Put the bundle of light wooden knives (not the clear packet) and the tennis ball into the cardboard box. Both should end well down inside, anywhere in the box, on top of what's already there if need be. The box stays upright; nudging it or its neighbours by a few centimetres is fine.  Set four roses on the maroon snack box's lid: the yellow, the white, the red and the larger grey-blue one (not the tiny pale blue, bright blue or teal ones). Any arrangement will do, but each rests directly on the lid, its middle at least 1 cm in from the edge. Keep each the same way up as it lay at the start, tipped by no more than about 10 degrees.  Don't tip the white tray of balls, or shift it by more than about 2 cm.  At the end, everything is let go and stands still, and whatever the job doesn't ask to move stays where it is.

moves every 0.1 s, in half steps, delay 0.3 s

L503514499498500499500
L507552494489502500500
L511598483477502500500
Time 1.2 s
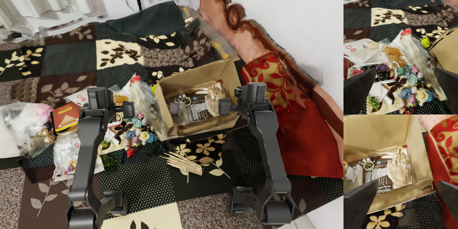C558 R567673372500566575600499500087 L441672369499565576600499502087

L517638468468502499500
L519662451462502498500
L516670436461502502500
L512660423463502503500
L510642418465502502500
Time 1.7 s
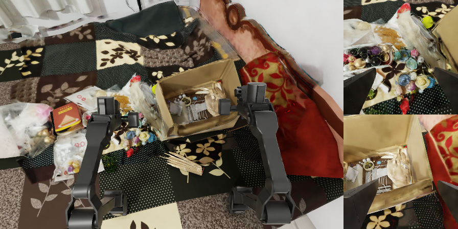C558 R567673372500566575600499500087 L444698362502579561600498500087

L506606429471502502500
L503564454484502502500
L501524481
L499504497
hold
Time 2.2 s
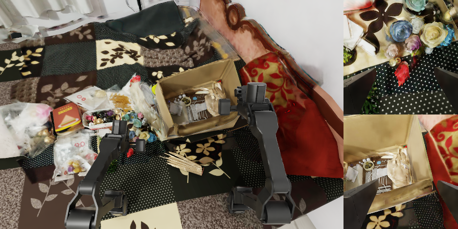C558 R567673372500566575600499500087 L447728344501593538600500498087

hold
hold
L499502502500500500463
L497506501500500500463
L499508497500500500478
L500510496
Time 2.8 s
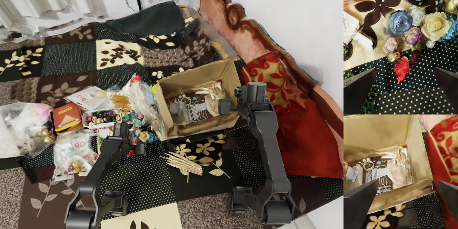C558 R567673372500566575600499500087 L447728343501592538600500498072

L499510497500500500507
L498510499
L498510499
L497510497
L499508497
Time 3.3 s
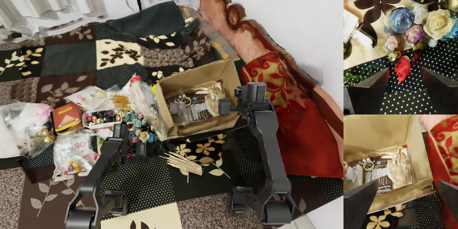C558 R567673372500566575600499500087 L446730343501592538600500499048

L499510497
L499510497
L497510497
L496510499
L498508499
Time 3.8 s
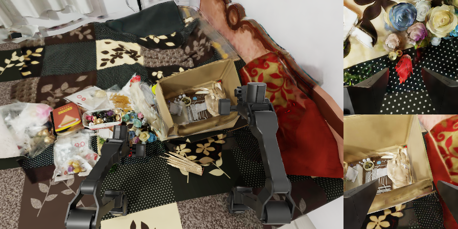C558 R567673372500566575600499500087 L446732342500592538600500499048

L500508500
L501508498
L501510498
L501508498
L501508498
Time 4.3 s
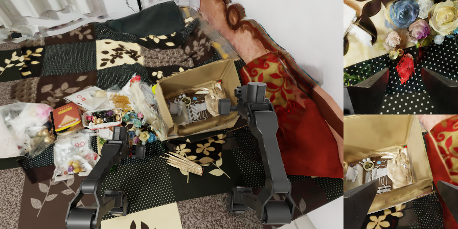C558 R567673372500566575600499500087 L445734342500592538600500499048

L500510500
L500510500
L501508498
L501508498
L500510500
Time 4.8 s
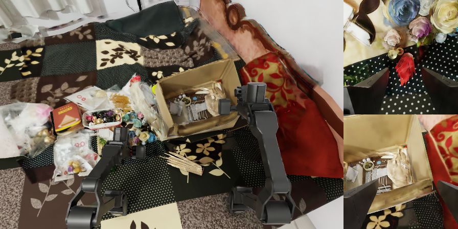C558 R567673372500566575600499500087 L445736342500592538600500498048

L500510500
L500508500
L500508500
L500508500
L500510500
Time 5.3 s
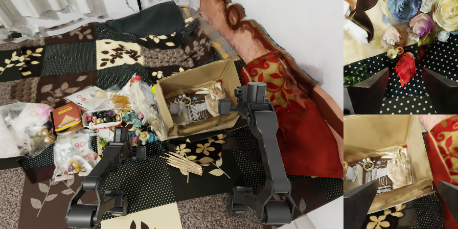C558 R567673372500566575600499500087 L445738342500592538600500498048

L500508500
L499508497
L499508497
L500510500
L500508500
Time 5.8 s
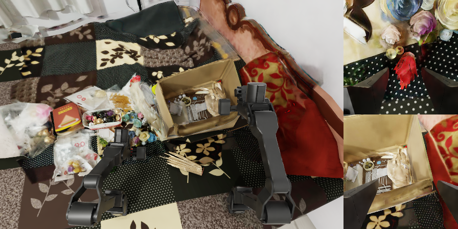C558 R567673372500566575600499500087 L445740342500592538600500498048

L501508498
L501510498
L501512498
L500500500
L500500500
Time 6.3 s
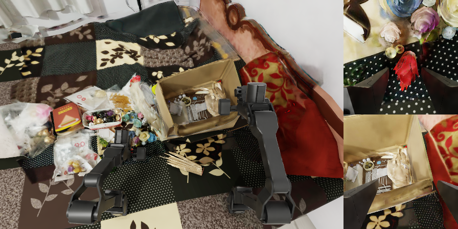C558 R567673372500566575600499500087 L445741342501592538600500498048

L500500500
L499500497
L499498497
hold
L501496498
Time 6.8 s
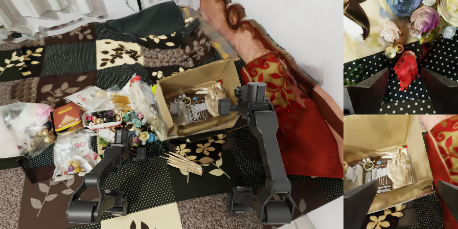C558 R567673372500566575600499500087 L445741342500592538600500499048

L500494500
L500496500502500501464
L502498501502500501464
L500500500500500500478
L500502500500500500493
L500500500500500500493
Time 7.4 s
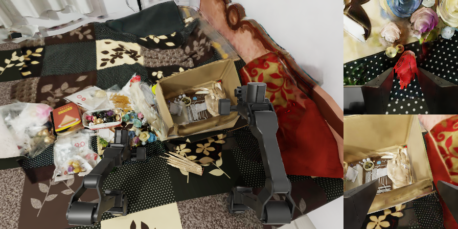C558 R567673372500566575600499500087 L445741342501592539600500498021

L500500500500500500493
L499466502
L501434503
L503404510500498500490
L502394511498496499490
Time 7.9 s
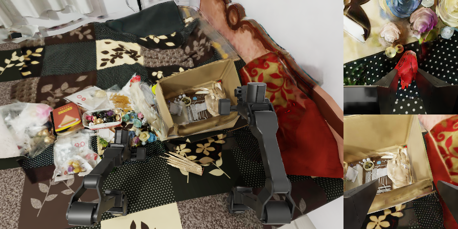C558 R567673372500566575600499500087 L445739343501592540600500498020

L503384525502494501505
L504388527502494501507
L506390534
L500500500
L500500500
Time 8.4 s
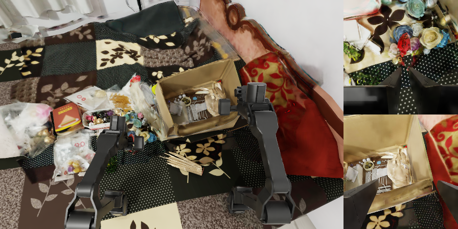C558 R567673372500566575600499500087 L446713347499592539600501501011

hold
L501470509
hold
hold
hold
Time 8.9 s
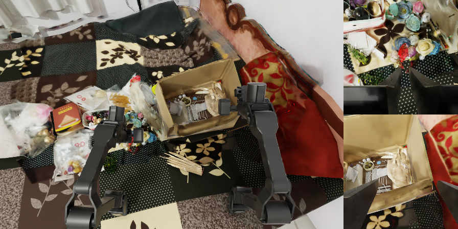C558 R567673372500566575600499500087 L446707349499592539600500502011

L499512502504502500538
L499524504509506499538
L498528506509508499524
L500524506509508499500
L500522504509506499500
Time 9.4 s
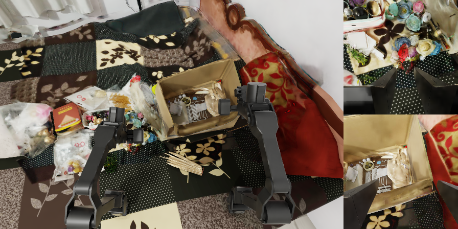C558 R567673372500566575600499500087 L446710349499591541600500501048

L499520504509506499500
L499512502504504500500
L499512502504504500500
L501512503509506499500
L499516502509506499500
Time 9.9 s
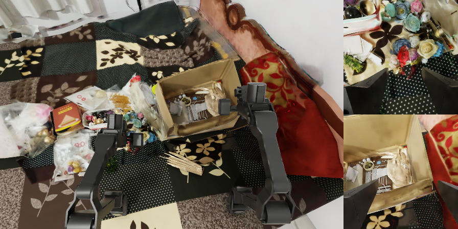C558 R567673372500566575600499500087 L445715350502588547600500496050

L499514502509508499500
L499512502507506498500
L499510502507506498500
L499510502506504500500
L500508500
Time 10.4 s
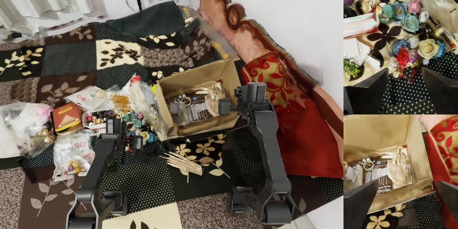C558 R567673372500566575600499500087 L445718350506585553600499491050

L501506503504504500500
L500508500505506498500
L499508502507506498500
L500510500507504498500
L501508503506504500500
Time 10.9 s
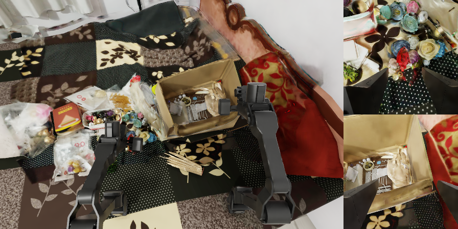C558 R567673372500566575600499500087 L445720351508582556599499487050

L501508503506506500500
L499508502507506498500
L500510500507504498500
L501508503506504500500
L502504501
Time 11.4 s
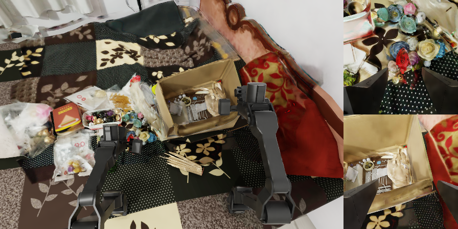C558 R567673372500566575600499500087 L445723351511579561599499483050

hold
hold
hold
hold
L499502504499500497492
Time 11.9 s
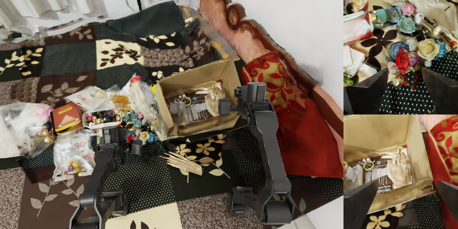C558 R567673372500566575600499500087 L445724351512577562598499481050

L500504506497500497492
L499504508
L498502510496500499500
L499504508
L499502508494500498500
L499504508
L498502510496500499500
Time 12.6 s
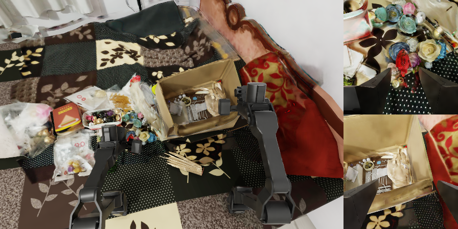C558 R567673372500566575600499500087 L445725353514579560598497482041

L499504508496500499500
L501502509497502497500
L501502509495502496500
L499502508
L500504506494500498500
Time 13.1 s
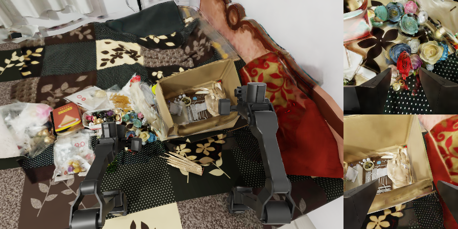C558 R567673372500566575600499500087 L445725355515580557598494482041

L502506507493500497500
L502506507491500496500
L500506506491500496500
L500506506491500495500
L502504507491500495500
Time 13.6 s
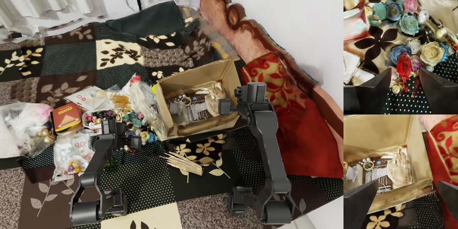C558 R567673372500566575600499500087 L445727357518583553598491481041

L500504504494500498500
L500504504493500497500
L500506504491500495500
L500506506490500494500
L502506505490500494500
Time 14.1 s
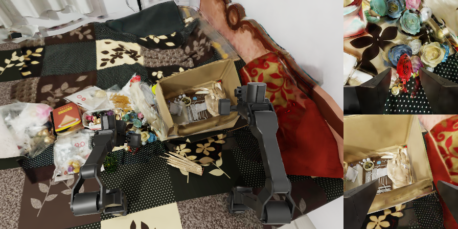C558 R567673372500566575600499500087 L445728358520586547598487482041

L502506505491500496500
L501506503494500498500
L502508501
L503508499
L503510499
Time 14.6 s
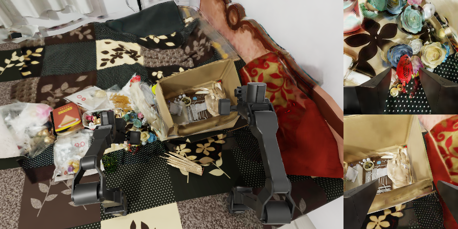C558 R567673372500566575600499500087 L445729359524588540597482483041

L500510500
L501510498
L503508499
L503508499
L502506501
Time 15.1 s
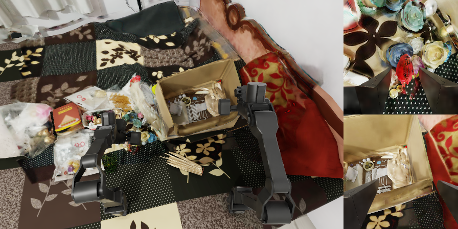C558 R567673372500566575600499500087 L445731359524588540597481484041

L500508500
L500508500
L501506498
L503506499
L502508501
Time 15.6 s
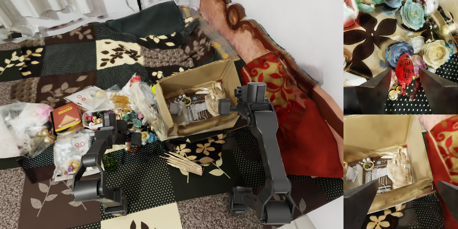C558 R567673372500566575600499500087 L446733359524588540597481484041

L500506500
L501508498
L500508500
L500506500
L501506498
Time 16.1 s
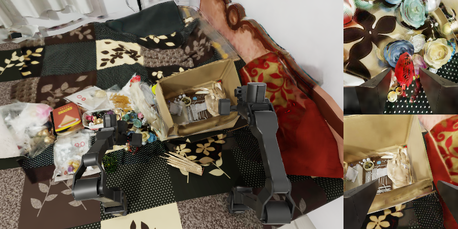C558 R567673372500566575600499500087 L446734359524588540597481484041

L503506499
L500504500
hold
hold
hold
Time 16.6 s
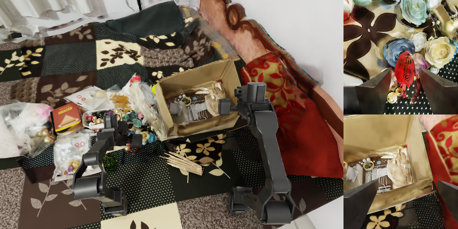C558 R567673372500566575600499500087 L447736359524588540597481483041

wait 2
L500502500
L503506499
L503508499
L503510499
L500506500
L498500499
L498498499500500500495
L500500500500500500495
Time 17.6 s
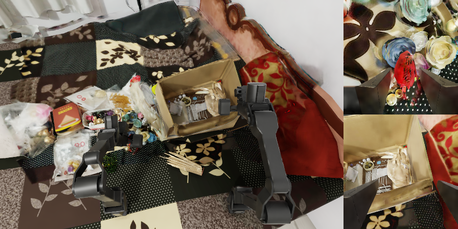C558 R567673372500566575600499500087 L447737359524588541597481484041

L502500501500500500490
L500500500500500500490
L500500500500500500490
L500500500500500500490
L501500498500500500495
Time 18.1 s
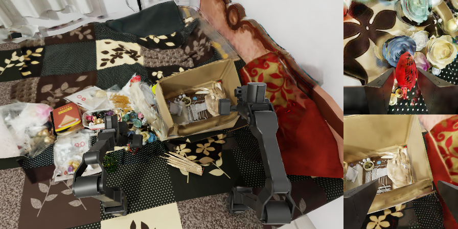C558 R567673372500566575600499500087 L447737359524588540597481484023

L500500500500500500490
L500500500500500500495
L500500500500500500495
L500500500500500500495
L500500500500500500505
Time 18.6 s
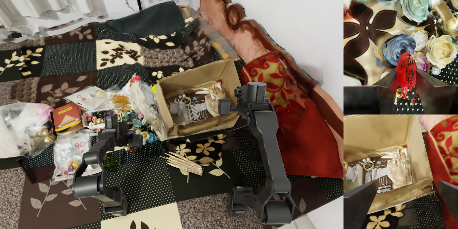C558 R567673372500566575600499500087 L447737359524588540597481484020

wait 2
L500486494491502501500
L503470486480502501500
L506474479474504501500
L510488469470504499500
L508494479478504500500
L506500479480502501500
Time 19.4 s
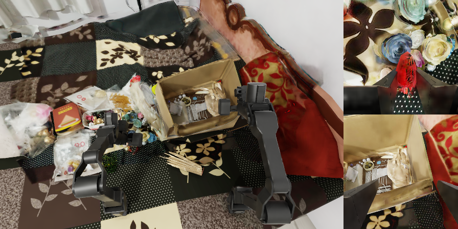C558 R567673372500566575600499500087 L447733356524592530597479485020

L509504478478502500500
L509506476477504500500
L506502485485502501500
L505504487489502500500
L506506485489502500500
